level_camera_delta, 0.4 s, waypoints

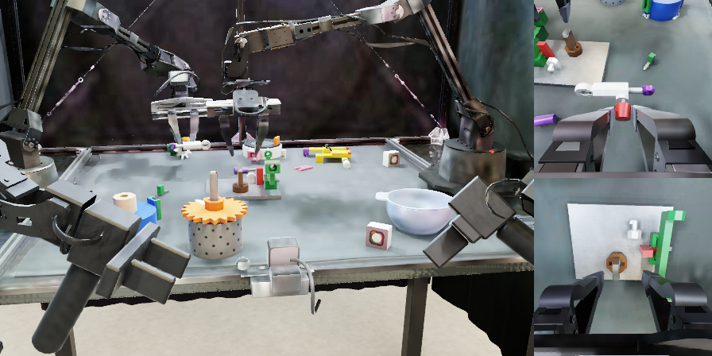R -49 264 1059, 1 100 1, 99 -1 11, 42. L -194 287 1200, 14 66 -74, -99 1 -17, 15. Camera 369, 0 30 95, 100 0 0

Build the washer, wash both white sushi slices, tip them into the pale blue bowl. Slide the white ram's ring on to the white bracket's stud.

R624475596523506498499 L593523479501510499485
